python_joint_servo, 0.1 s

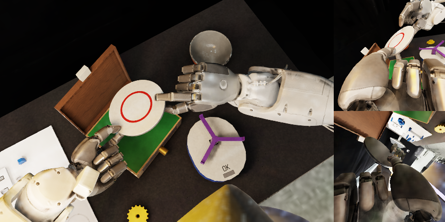R joints 59 -61 10 98 -118 -58 18, 431 -76 271, 39 86 -33, -35 -19 -92, 33, tips -45 -72 196, -41 -114 199, -22 -78 99, -2 -81 93, 16 -87 81. L joints 119 -44 -51 109 77 -2 -17, 433 26 244, 36 -92 14, -30 -26 -92, 4, tips -38 88 185, -37 104 190, -20 79 100, 0 81 94, 18 85 83. Camera 222 31 955, 26 -15 -95, -50 -86 0
right.servo_j([1.025, -1.060, 0.169, 1.714, -2.055, -1.014, 0.319])
right.gripper.move(0.033)
right.move_thumb(-0.045, -0.072, 0.196)
right.move_index(-0.041, -0.114, 0.199)
right.move_middle(-0.022, -0.078, 0.099)
right.move_ring(-0.002, -0.081, 0.093)
right.move_little(0.016, -0.087, 0.081)
left.servo_j([2.079, -0.774, -0.884, 1.896, 1.341, -0.036, -0.295])
left.gripper.move(0.004)
left.move_thumb(-0.038, 0.088, 0.185)
left.move_index(-0.037, 0.104, 0.190)
left.move_middle(-0.020, 0.079, 0.100)
left.move_ring(0.000, 0.081, 0.094)
left.move_little(0.018, 0.085, 0.083)

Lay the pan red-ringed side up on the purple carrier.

right.servo_j([1.024, -1.086, 0.169, 1.726, -2.034, -1.021, 0.339])
right.gripper.move(0.035)
right.move_thumb(-0.045, -0.073, 0.196)
left.gripper.move(0.000)
left.move_thumb(-0.038, 0.087, 0.185)
left.move_index(-0.037, 0.105, 0.190)
